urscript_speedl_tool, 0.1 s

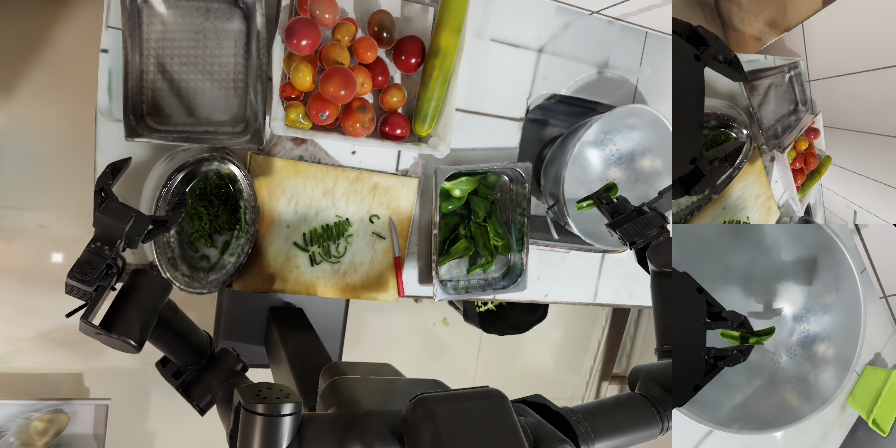R 1009 1011 -83, 38 90 18, 59 -9 -80, 25. L -105 922 1, 42 59 69, 86 -2 -51, 103. Camera 1195, 25 96 -12, 97 -25 0

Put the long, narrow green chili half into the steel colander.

speedl(in_tool([-0.041, -0.010, 0.151, 0.00, 0.00, 0.00]), a=5) # right
rq_move(206) # right
speedl(in_tool([0.000, 0.000, 0.000, 0.00, 0.00, 0.00]), a=5) # left
rq_move(0) # left
